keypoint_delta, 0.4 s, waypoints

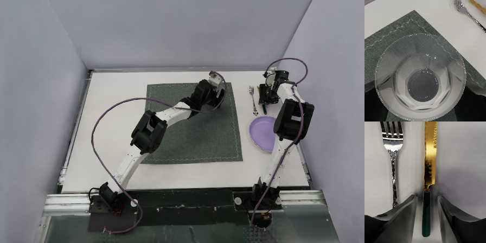R 456 930 679, -2 87 49, 100 0 4, 30. L 182 871 669, 63 37 68, 76 -9 -65, 77. Camera 953, 1 86 51, 100 -1 0

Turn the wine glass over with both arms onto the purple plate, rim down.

R494462492497500500497501501 L464438483494488496550524448
